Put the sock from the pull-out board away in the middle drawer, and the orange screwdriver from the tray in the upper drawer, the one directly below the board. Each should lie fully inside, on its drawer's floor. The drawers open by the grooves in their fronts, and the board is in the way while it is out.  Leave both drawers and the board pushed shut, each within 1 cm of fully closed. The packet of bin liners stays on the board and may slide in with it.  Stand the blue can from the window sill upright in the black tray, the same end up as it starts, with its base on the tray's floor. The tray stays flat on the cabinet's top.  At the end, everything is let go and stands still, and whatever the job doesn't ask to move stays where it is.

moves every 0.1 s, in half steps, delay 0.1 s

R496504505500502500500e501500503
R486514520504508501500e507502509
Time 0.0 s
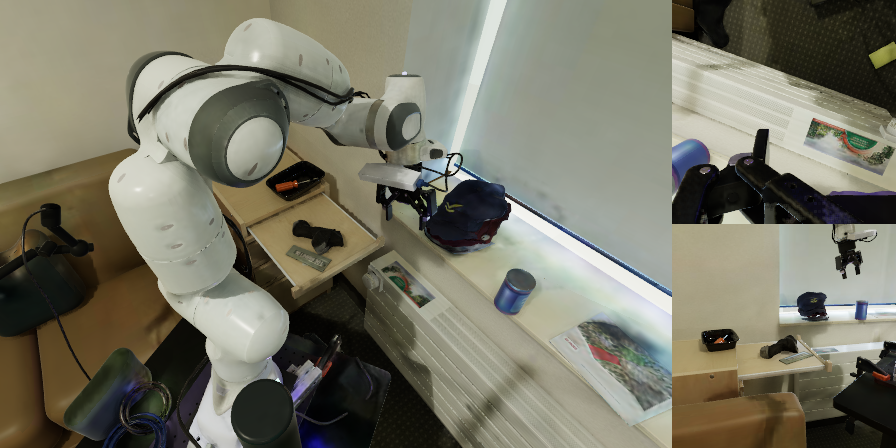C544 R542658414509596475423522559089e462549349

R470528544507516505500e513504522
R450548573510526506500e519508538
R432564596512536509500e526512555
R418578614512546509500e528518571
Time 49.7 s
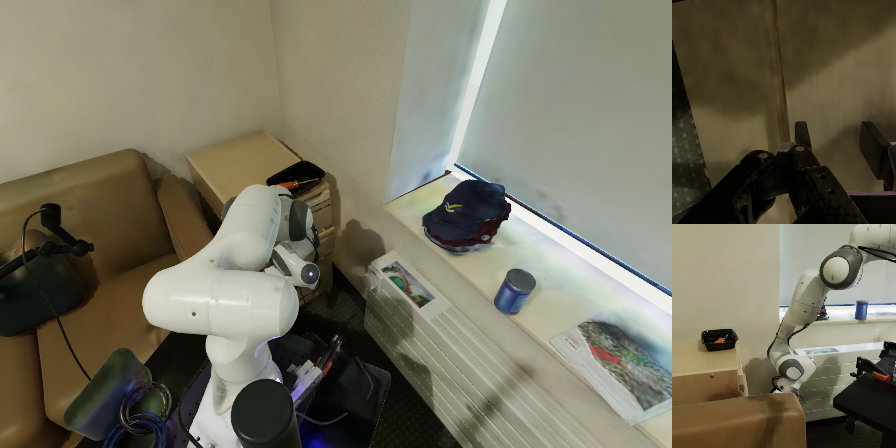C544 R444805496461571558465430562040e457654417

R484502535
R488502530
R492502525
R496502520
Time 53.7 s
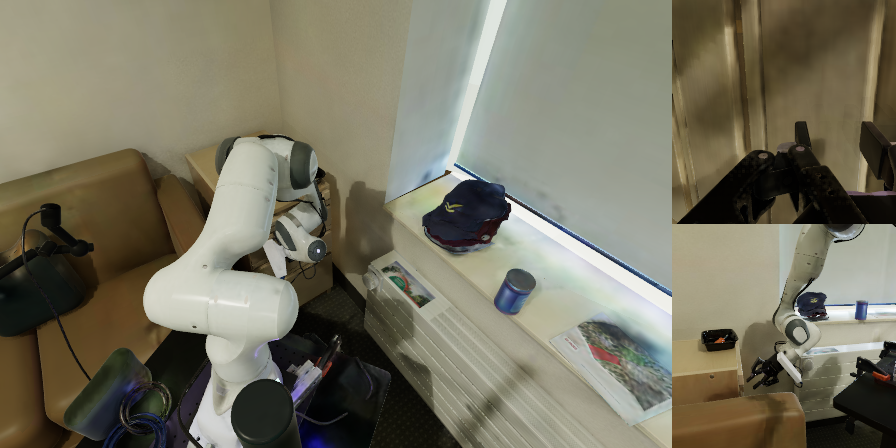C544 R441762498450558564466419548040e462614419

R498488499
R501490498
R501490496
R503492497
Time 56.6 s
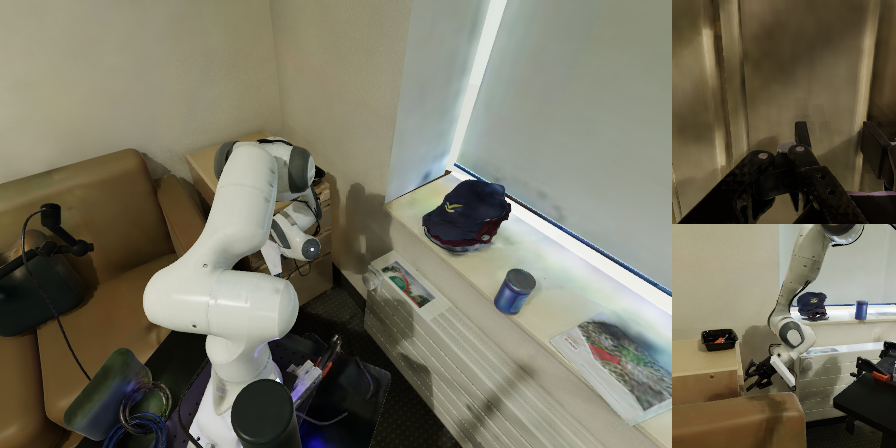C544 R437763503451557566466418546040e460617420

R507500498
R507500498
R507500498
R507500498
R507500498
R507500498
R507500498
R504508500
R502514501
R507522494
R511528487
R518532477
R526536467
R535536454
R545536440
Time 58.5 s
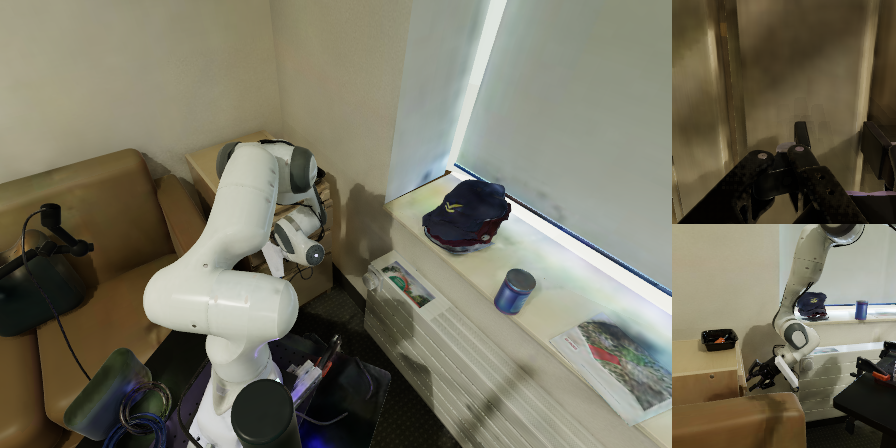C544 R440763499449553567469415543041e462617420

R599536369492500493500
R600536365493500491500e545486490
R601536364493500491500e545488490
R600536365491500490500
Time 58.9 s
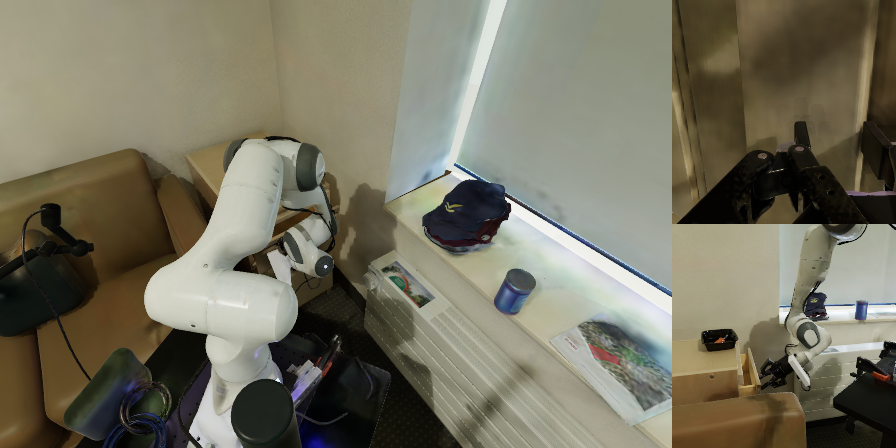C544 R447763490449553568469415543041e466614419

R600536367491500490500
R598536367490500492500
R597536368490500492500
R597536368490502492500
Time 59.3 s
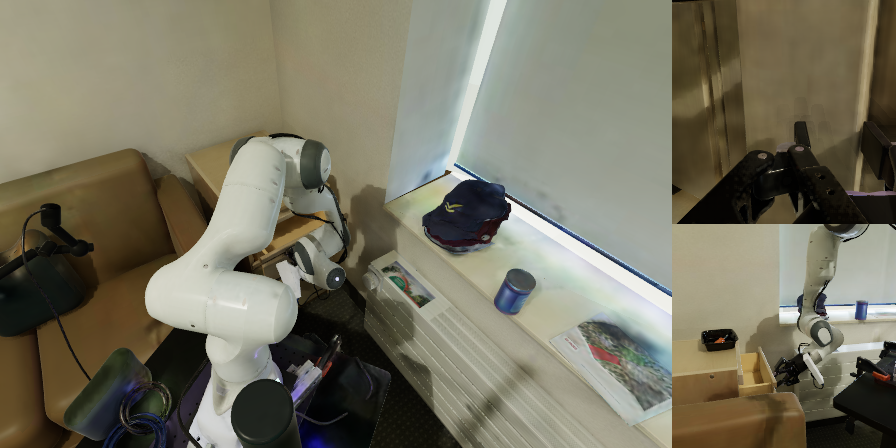C544 R457763477448553568469415543041e471612417

R596536370491502490500
R596536372491502490500
R587530382491502490500
R579524392491502490500
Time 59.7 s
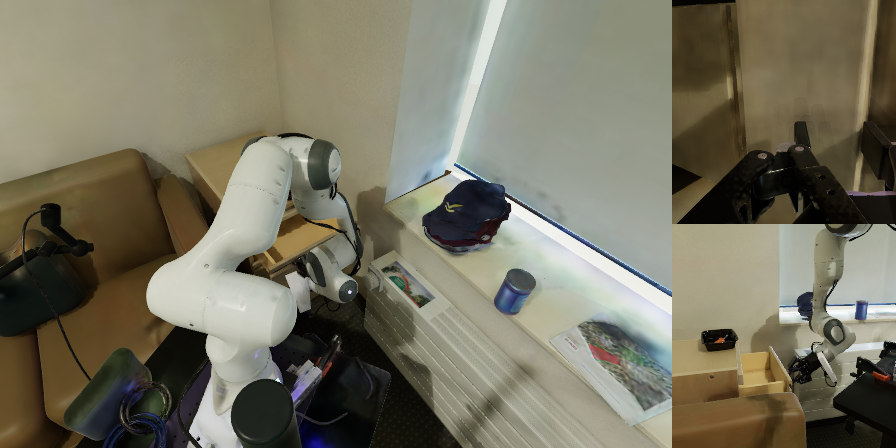C544 R464763466448553568469415543041e475611416

R569514407490502492500
R558504420492502493500
R551492430492502493500e519478486
R547482435494500493500e517472485
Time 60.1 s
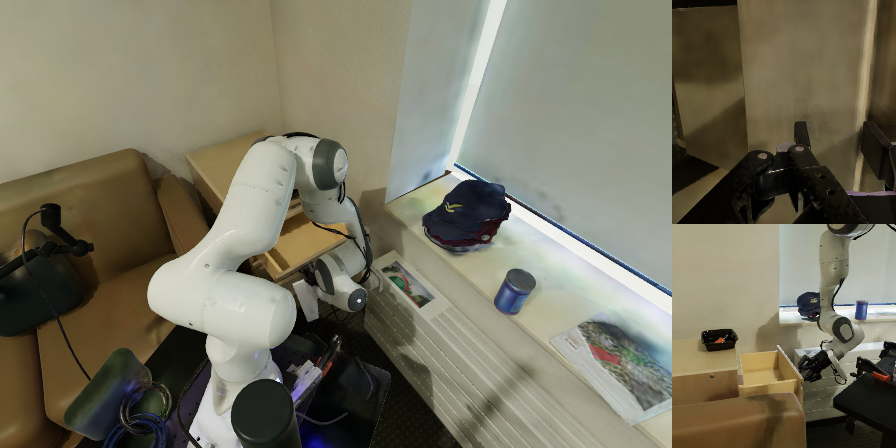C544 R471763458449555567468416545041e479610414

R538482446496500494500
R526482456
R511484466
R495480474
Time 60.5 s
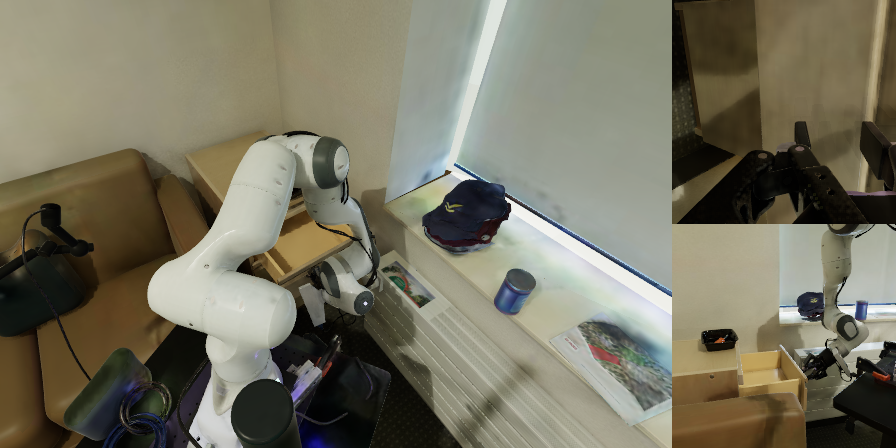C544 R477763454452558566466418547041e480609414

R487480478
R485480479
R486478481
R491478490
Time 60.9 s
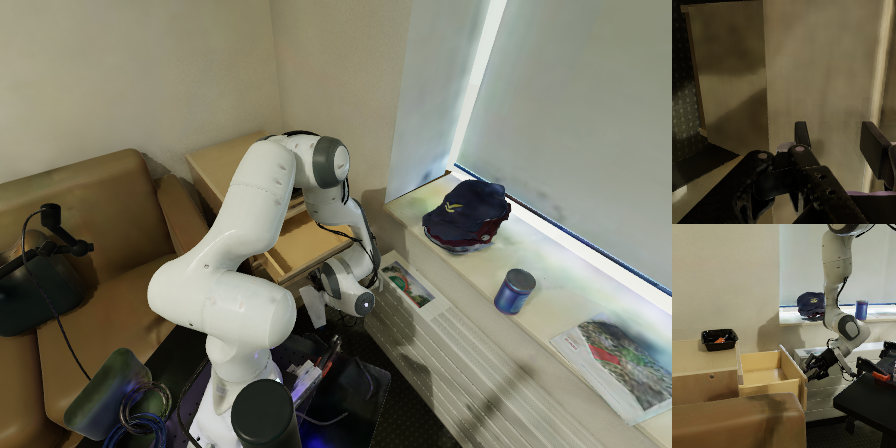C544 R477763451452559565466419548041e480608413

R496482499
R499486502
R501494503
hold
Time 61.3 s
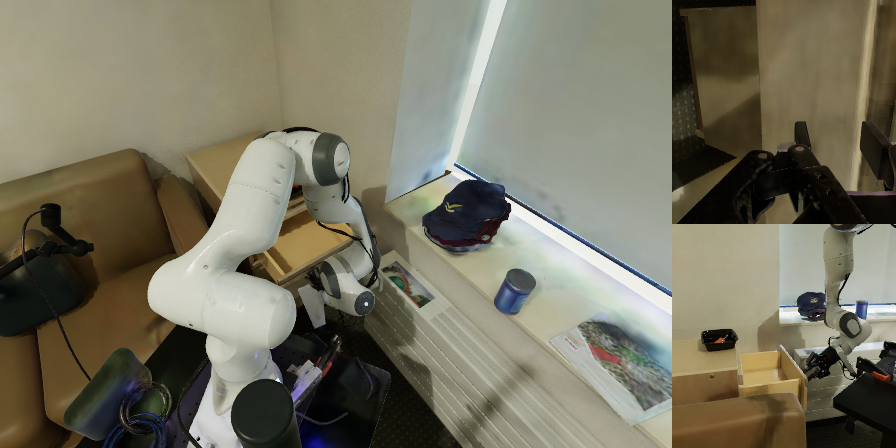C544 R476760450451558565465419547041e480606413

R497504501
R497506501
R497506501
R499506502
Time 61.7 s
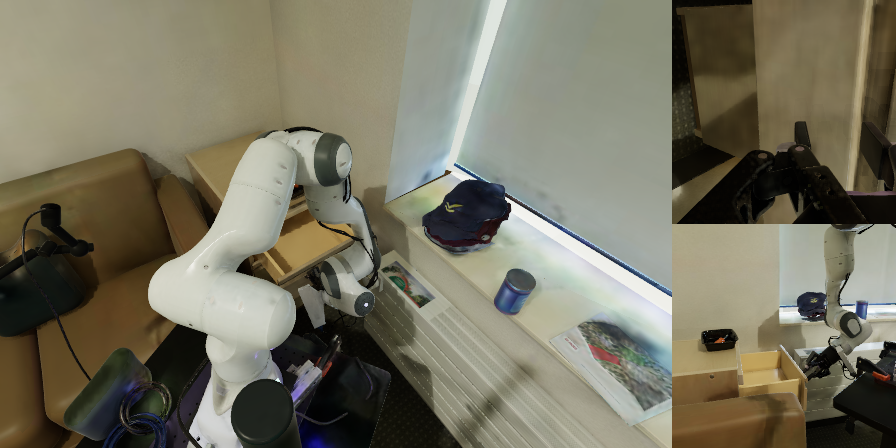C544 R476760450451558566466418546041e481605412

R499506502
R500506500
R500506500
R502506501
R503488499
R503472497
R507432494
R510394491
R510358508492498499506
R505334526482498497506
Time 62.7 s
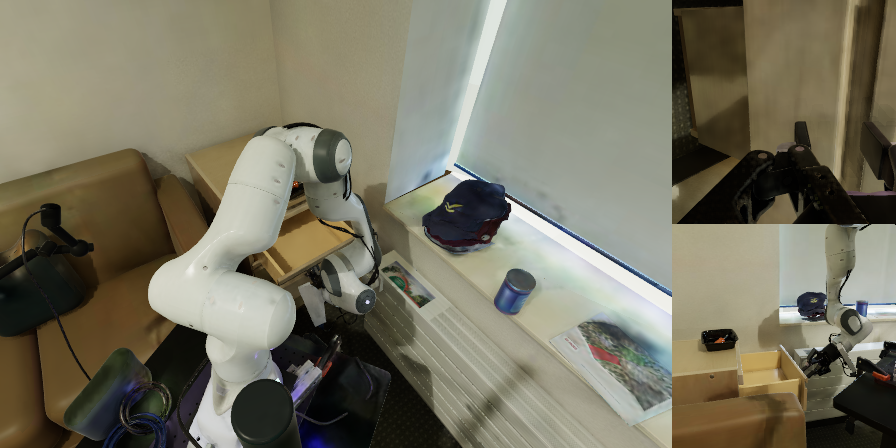C544 R476755450450557565465418545041e480600410

R496334554466494493500
R483338577457490489500
R470352592451488487500
R468370597450488485500
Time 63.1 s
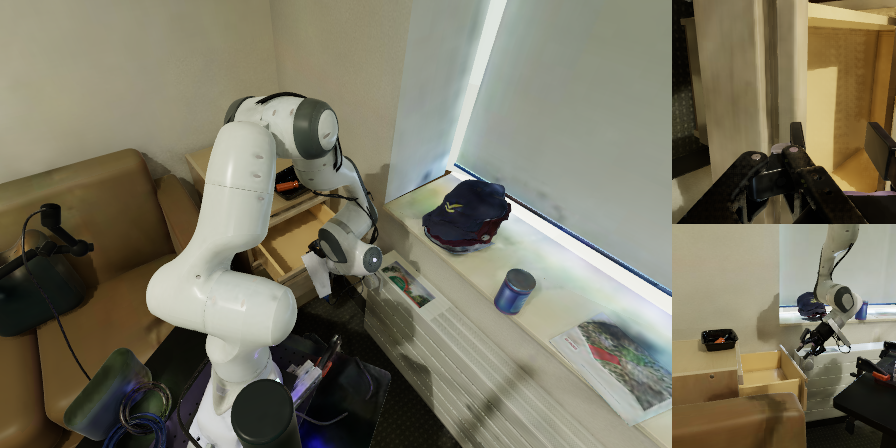C544 R478734458448566554460426554047e472582403

R473390601450490485500
R479408601450490485500
R483424609453496482500
R484434616457500479500
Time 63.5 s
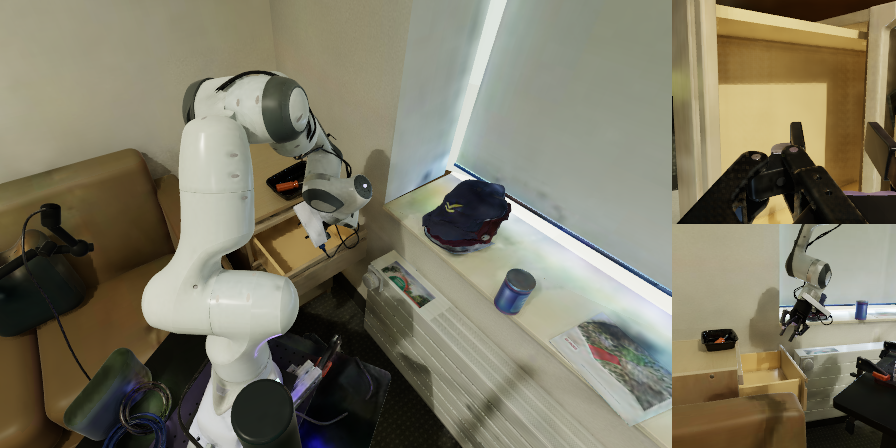C544 R471715475449582527449446566047e459571397

R476446630468510472500
R466456641476516467500
R458472649484522464500
R454486656488524459500
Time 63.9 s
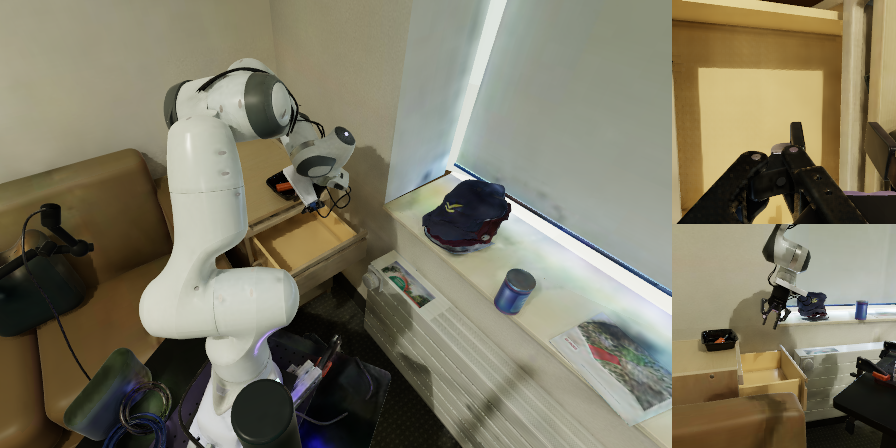C544 R467706491459590518445460574047e452572398

R452496660491526458500
R452500664493526457500
R454502667493526457500
R455502669496524455500
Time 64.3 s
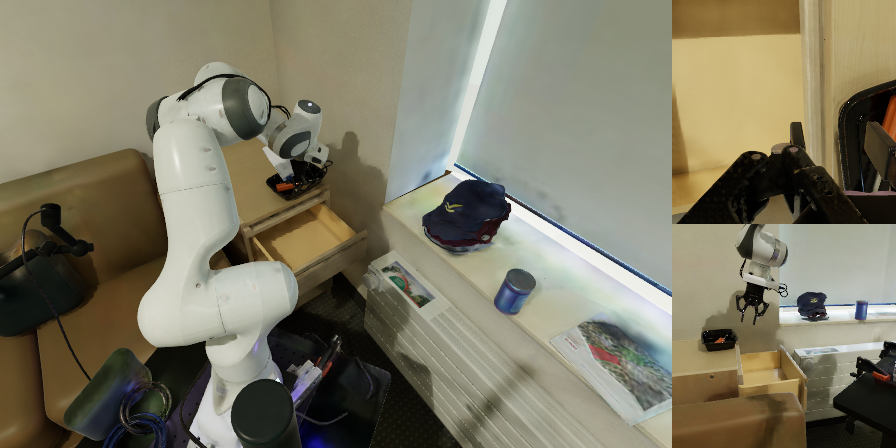C544 R459703512479596517447474581047e441580404

R454502660495522459500
R453502651496520462500
R462504623495516468500
R467504599497514475500
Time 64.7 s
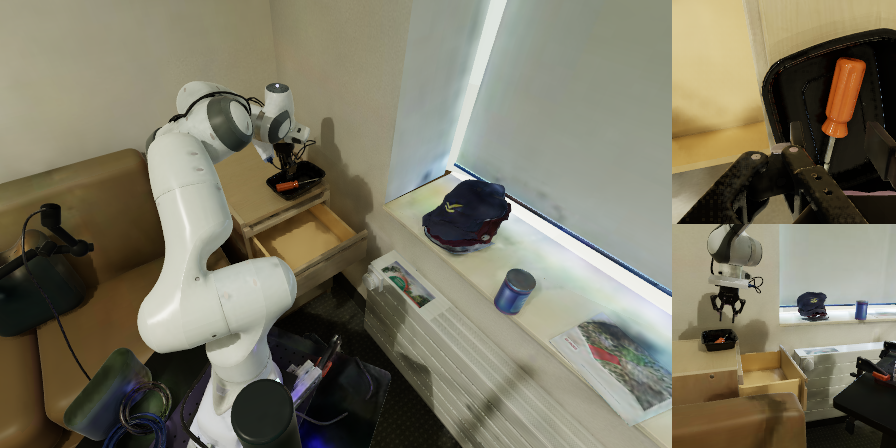C544 R453702532498599516452485587047e432596411

R477506564498508484500
R484504541498506488500
R489500523498504493500
R490496515
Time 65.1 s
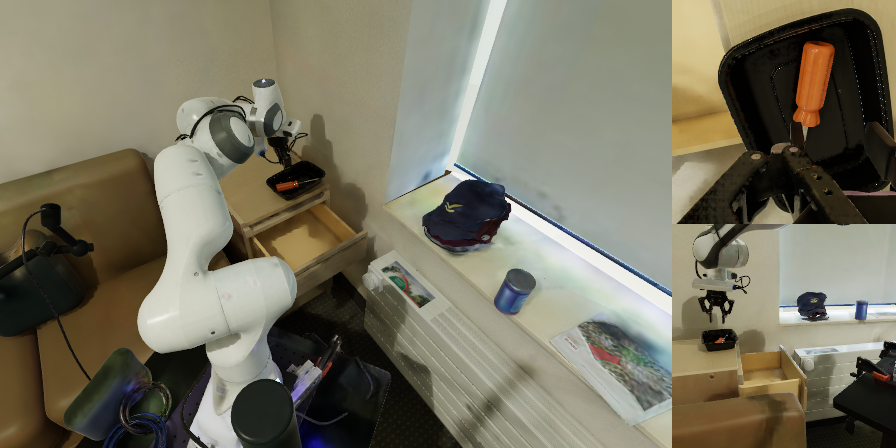C544 R451703541507599515454489588047e431607416

R489494511
R486492509
R486494507
R490498505
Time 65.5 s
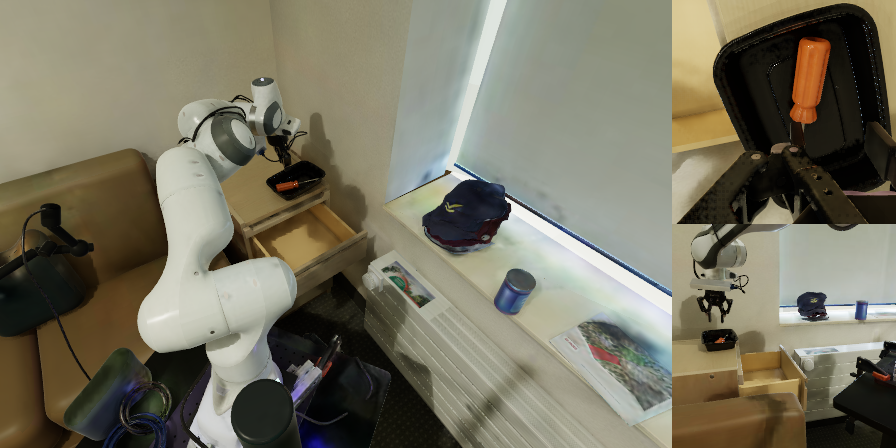C544 R451702542508599515455490589047e432610416

R495502502
hold
hold
hold
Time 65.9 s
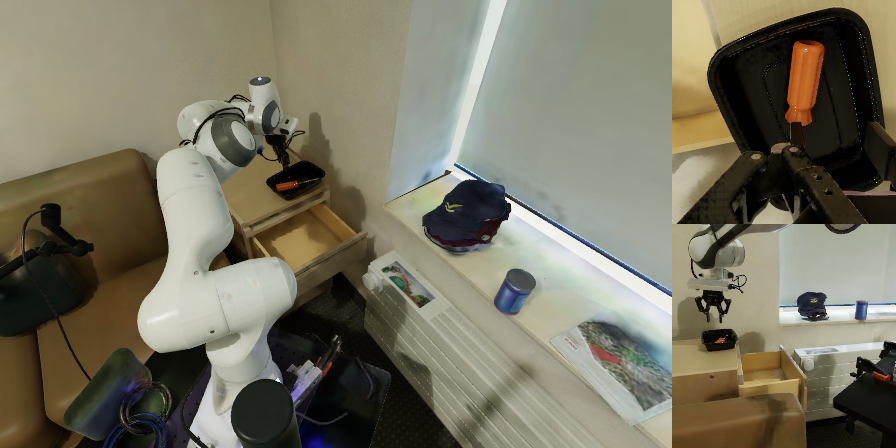C544 R450702543509599515456491589047e432611417

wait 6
R500516496499502502500
R501534496499504504500
R502560494498508506500
R505582493497512507500
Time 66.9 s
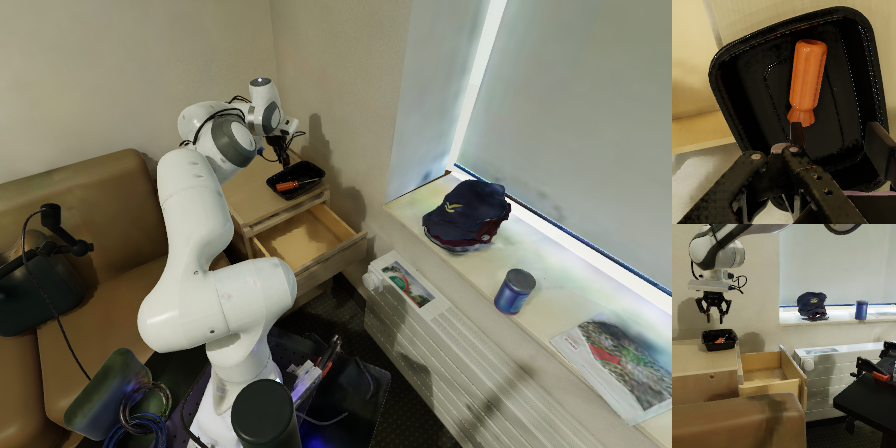C544 R450705542509599514457492590047e432613417

R503590497497514507500
R502588505499512508500
R499574514503508510500
R495560517505506509500
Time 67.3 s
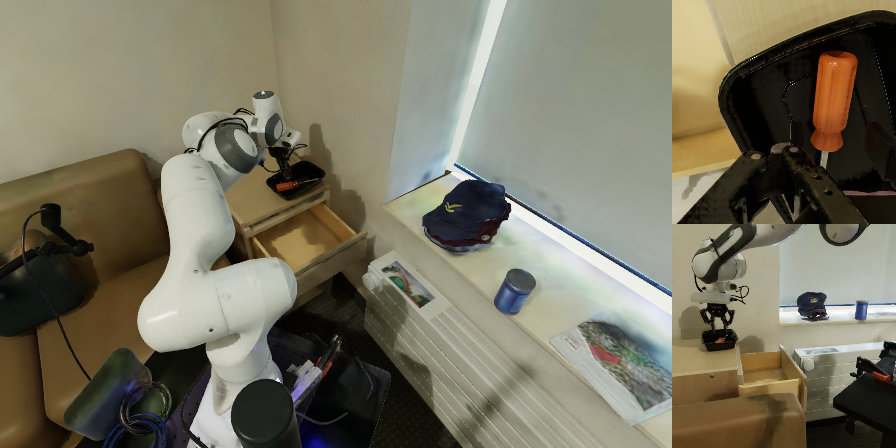C544 R452716539510599510462495592047e432618418

R494548521505504509500
R493542523505502509500
R493542523505502509500
R494544521505500509500
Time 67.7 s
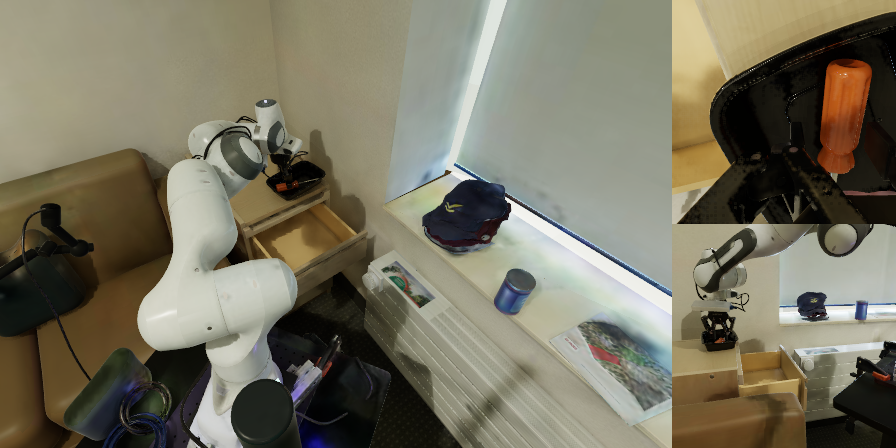C544 R452722540510599509463495593047e434623419

R495546519505500509500
R495546519506500507500
R493534519506502507500
R493524519506502507500
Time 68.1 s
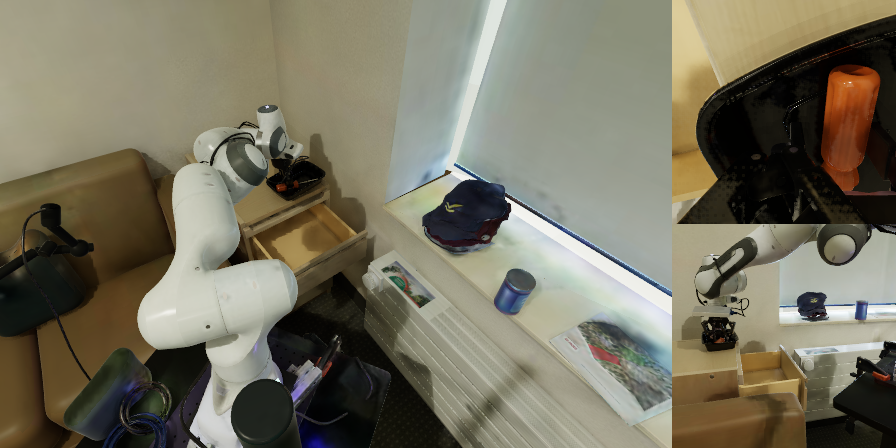C544 R453728540510599509463495593047e436628420

R491514518506502507500
R493508519505502509500
R493506517505502509500
R495506513505502509500
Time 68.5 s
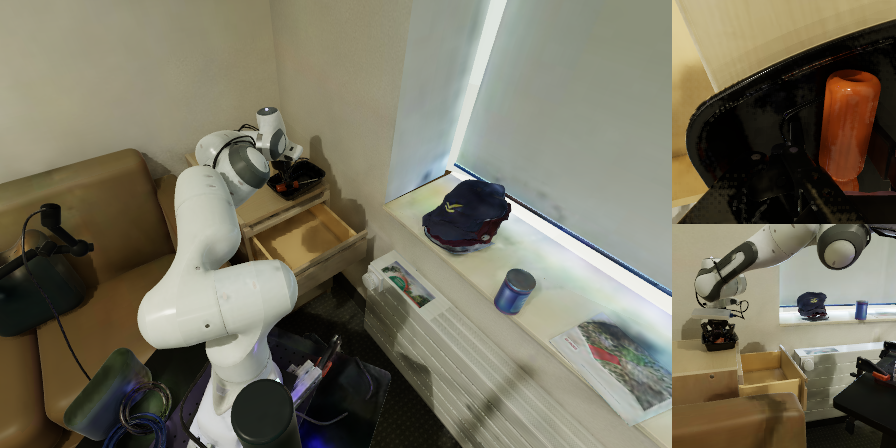C544 R452729541509599510463494593047e437630420

R496508509504500506460
R497508507503500503460
R496506505503498503460
R497504503502498501467
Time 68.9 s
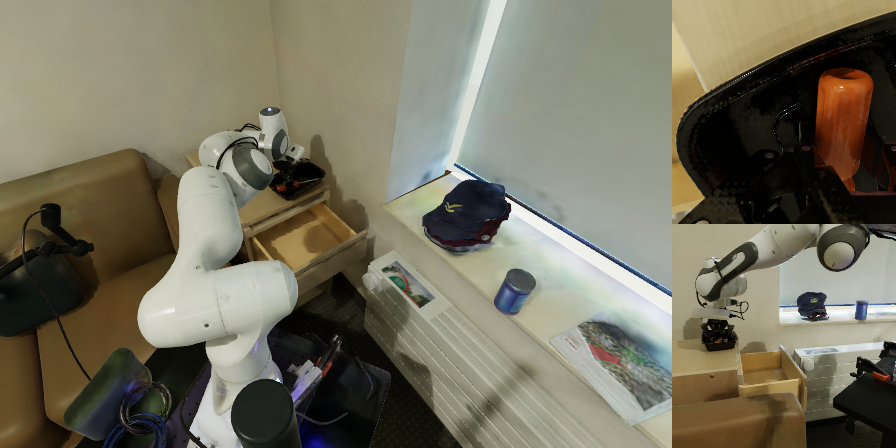C544 R452729542507599511464492593032e438631420

R497506501502498501470
R498506499500498500470
R499506497500498500470
R499506497
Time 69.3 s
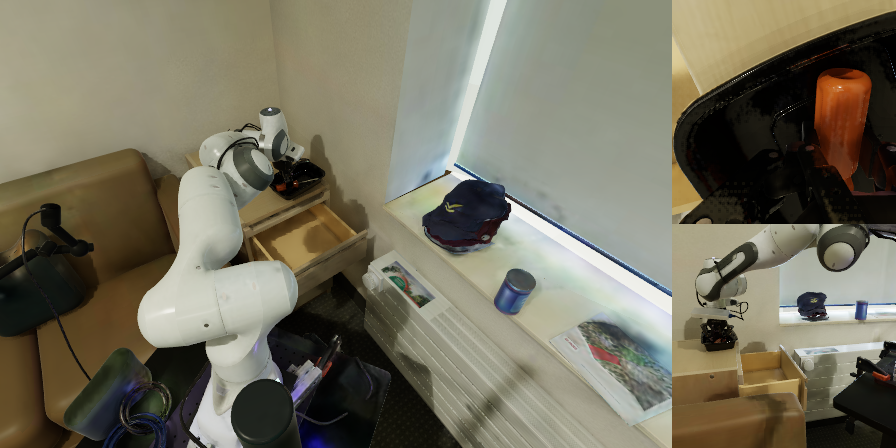C544 R452729543506599512465491593030e438631420

R499504497
R499504497
R500504496
R500504496
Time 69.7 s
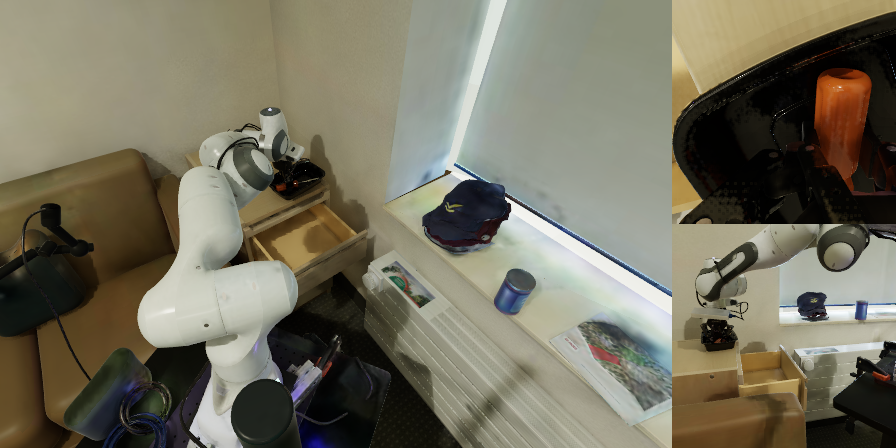C544 R452729543506599512464491593030e438631420

R500504496
R500504496
R500504496
R500504496
R500504496
R500486494
R500468489
R501426481
R502384473
R514356437496498499490
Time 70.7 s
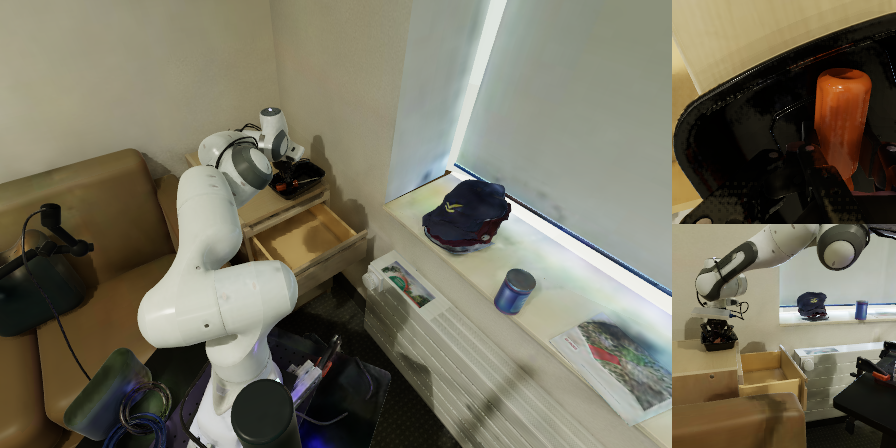C544 R452727543506599513463490592030e436626419

R527342403494494500490
R544374356490490503490
R554412319487488506490
R563448292485486505490
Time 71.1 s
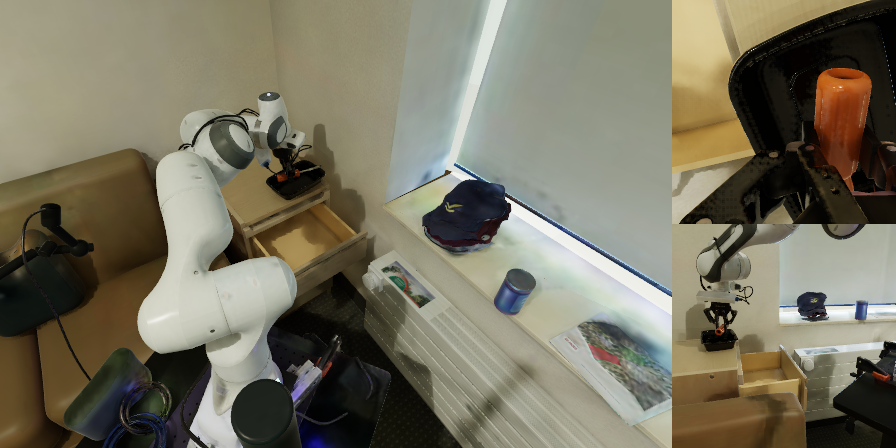C544 R455712537507599514458490590030e430611416

R567472275483486506490
R564494278483482506490e502346419
R554504291484478507490e518366427
R539540330489482506490
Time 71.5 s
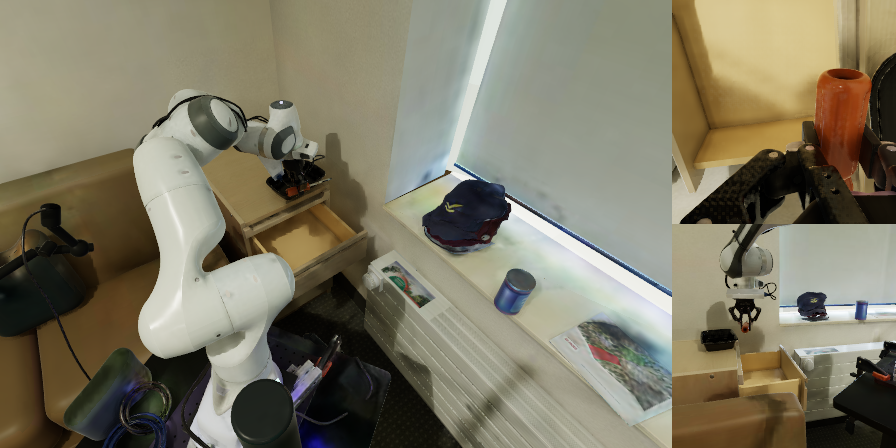C544 R469713509506600506449498586030e427593408

R524572368493486508490
R508606419495490507490
R503626460498492506490
R507638494499494504490
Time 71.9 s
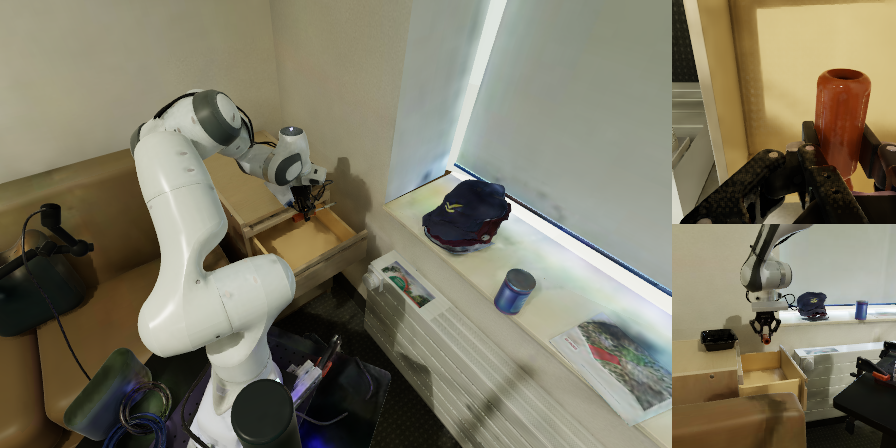C544 R471730492504600502443500582030e429592409

R509646514
R511642528499496502490
R512634535
R511602537
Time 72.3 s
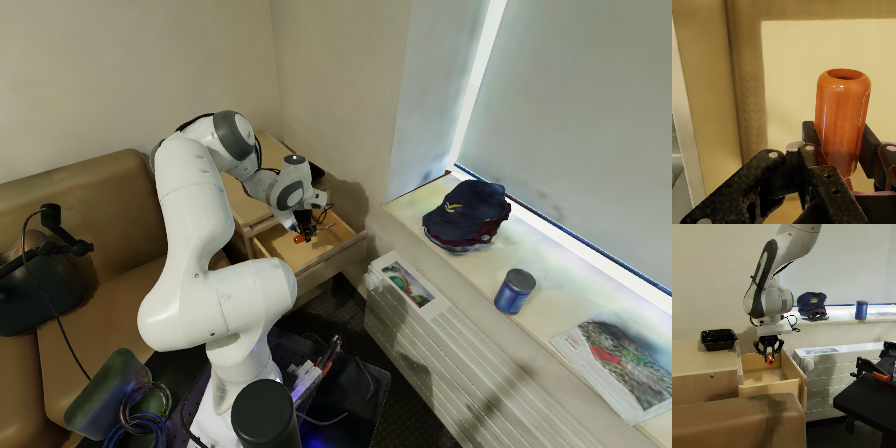C544 R472750490503600501442501581030e432604415

R509572536504496501490
R505544536
R502526533
R501518530
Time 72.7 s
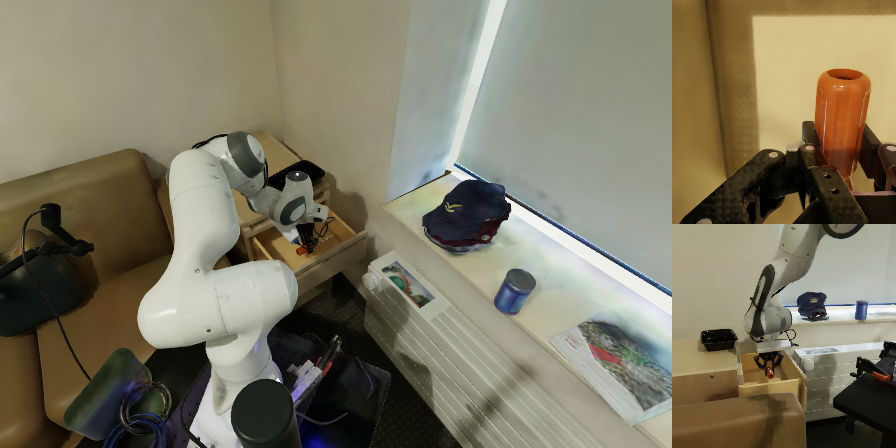C544 R472766492504600500440502580030e434618418

R502518529
R503520525
R503524525
R504524523
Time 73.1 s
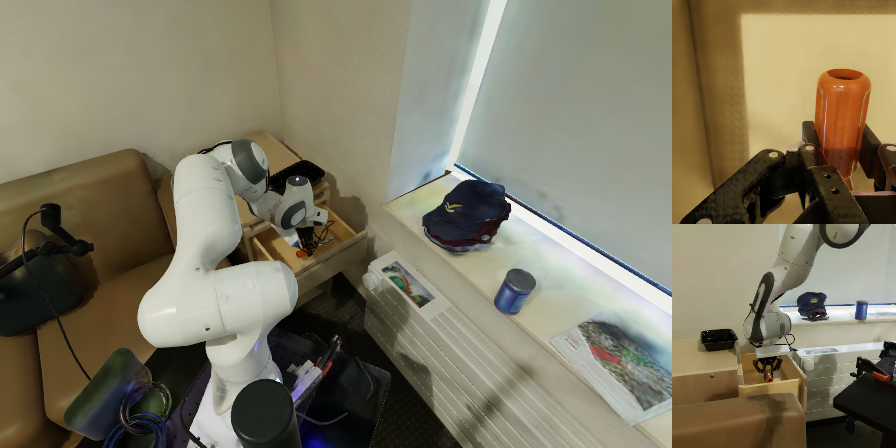C544 R472771493503600501440502580030e435622419

R504526523
R503524525
R503522525
R503510525
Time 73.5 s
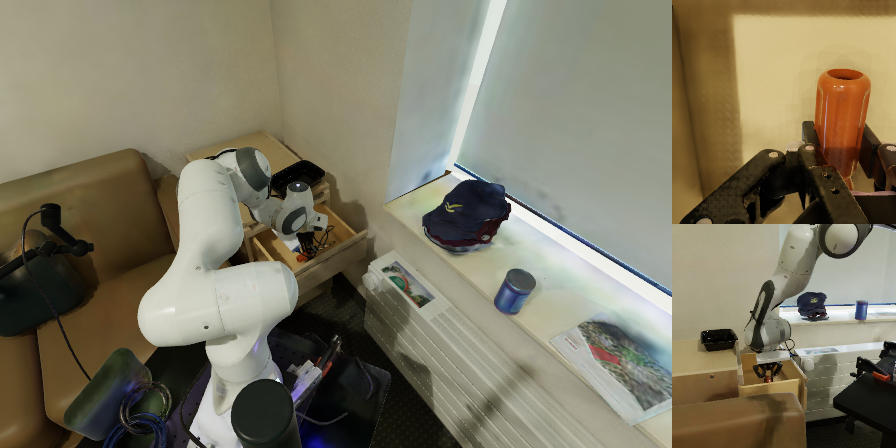C544 R472777493503600501439501579030e436628420

R505498526
R505492521
R505492519
R504492517502504501520
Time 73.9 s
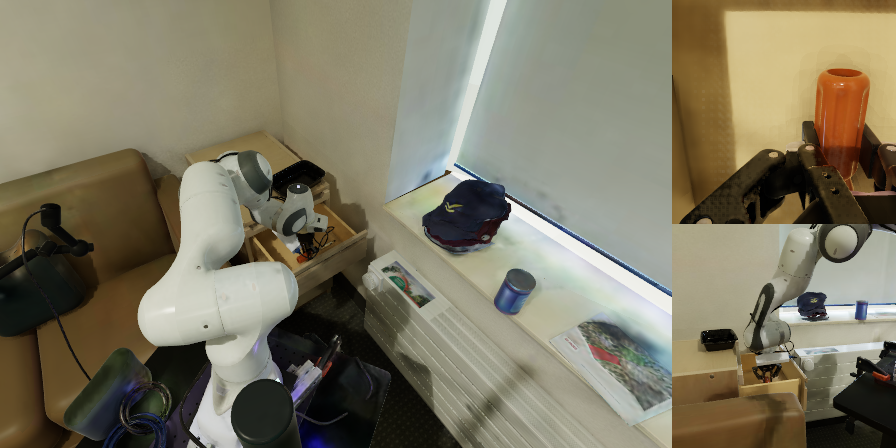C544 R472778494503600501439501579030e436630420

R504494517502504501520
R503494514502504501520
R503494510499504502513
R500494504499502502505
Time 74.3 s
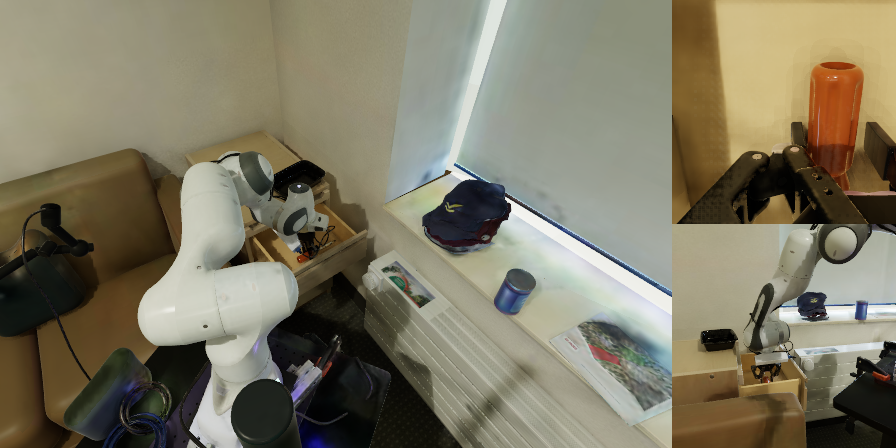C544 R472778495503600502440500580048e437630420

R498494499
R496496494
R496498494
R496496494
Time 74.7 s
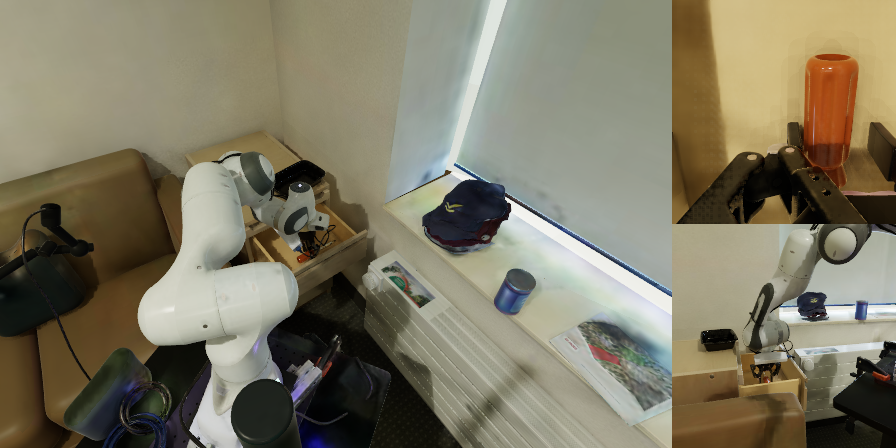C544 R473778496503600503441499580050e437631420

R498496495
R499496497
R499494497
R501494498
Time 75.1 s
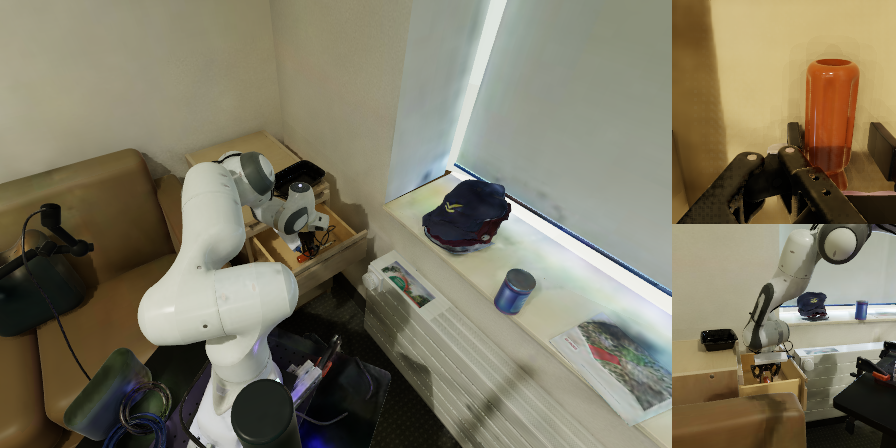C544 R472778496502600502441499580050e437630420

R501494498
R501494498
R501494498
R501496498
R501498496
R501498496
R502500494
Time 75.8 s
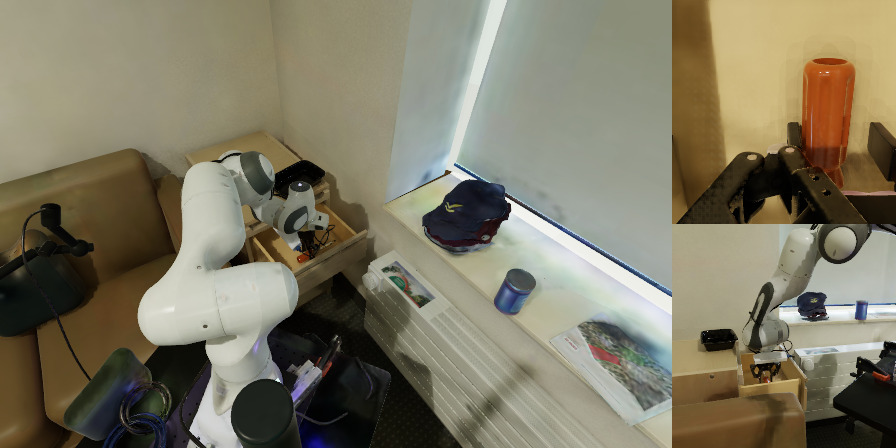C544 R472778496502600502440500580051e437630420

R502500494
R501500496
hold
hold
hold
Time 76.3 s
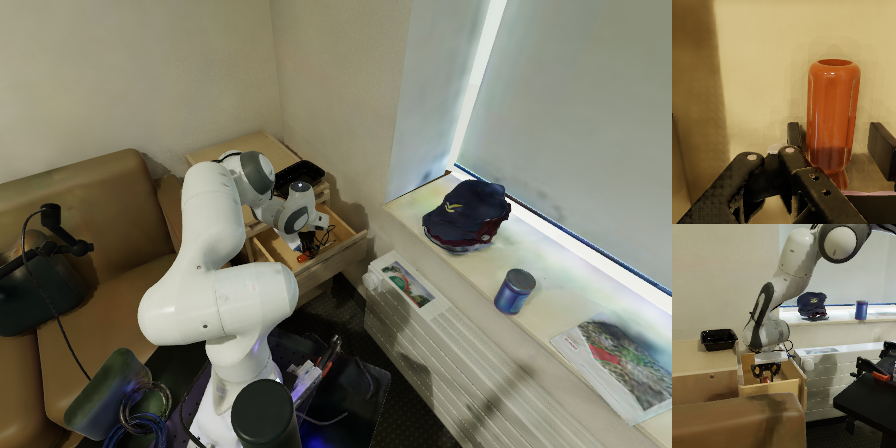C544 R472778496502600502440500580051e438630420

R501480498
R501460496
R506416491
R508378486497500501500
R511342478
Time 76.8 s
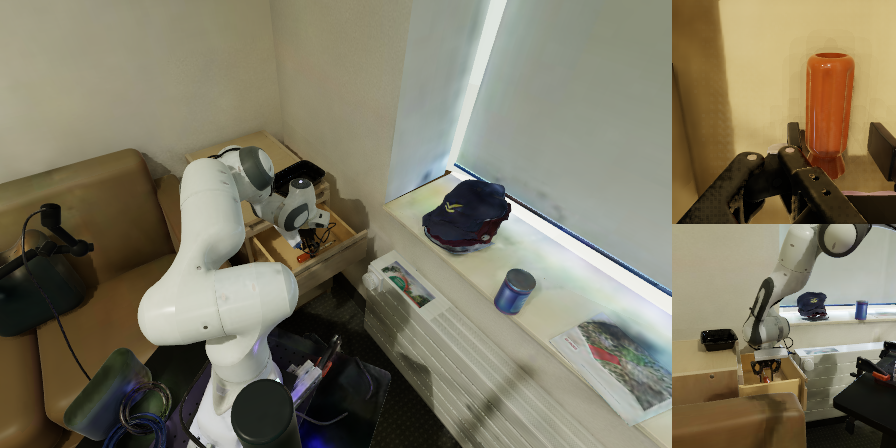C544 R473772496502600502441499581051e437624420

R510320469495496502500
R511324440494498510490
R513338413493500519490
R522390369491506533492
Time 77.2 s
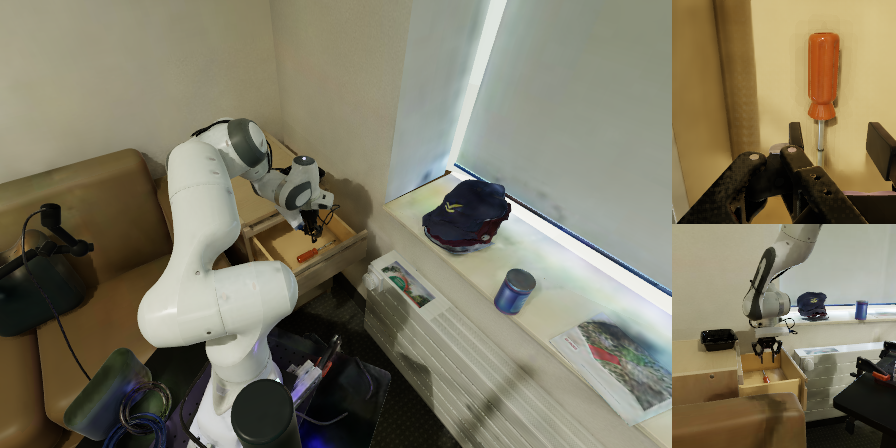C544 R476746492498600500443499582040e438603415

R530432338491510544500
R534466322492514553500
R535480325495516556500
R529504346501518558500
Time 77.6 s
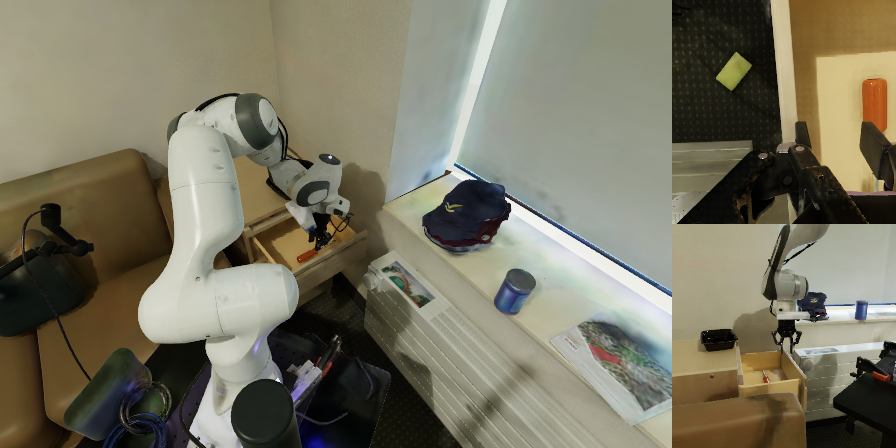C544 R481739469479598493448495585040e447589410

R521522366509520559500
R505574422529520552500
R497620469548520542500
R493652506554520532500
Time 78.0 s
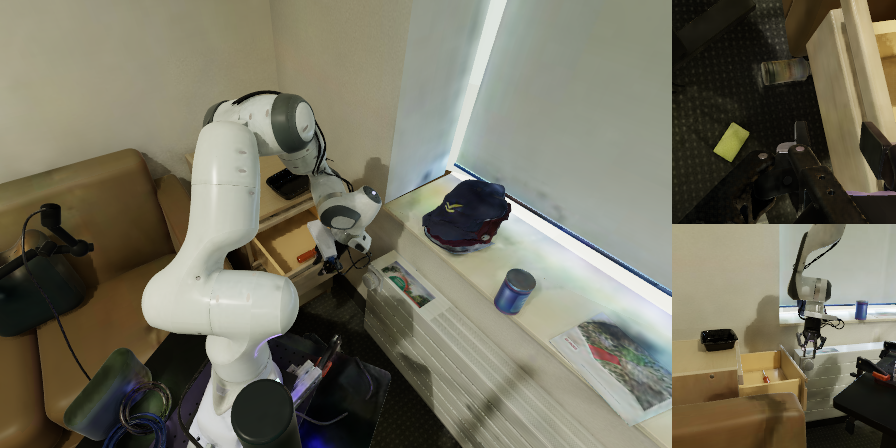C544 R483744447448585504463473589040e467589408

R494672521551518524500
R502654529541514516500
R508630533532510511500
R517590533522508504500
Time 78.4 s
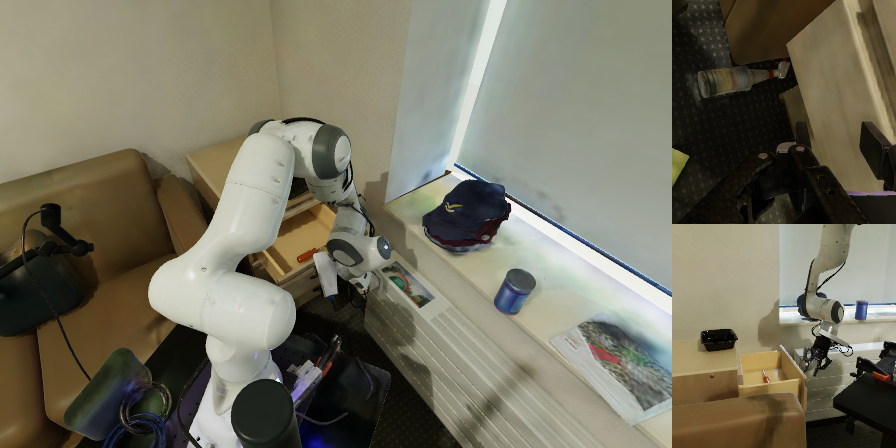C544 R480760446438575523474452584040e481600410

R520558531513506499500
R521538528509504495500
R521526523505504493500
R519524518505504493500
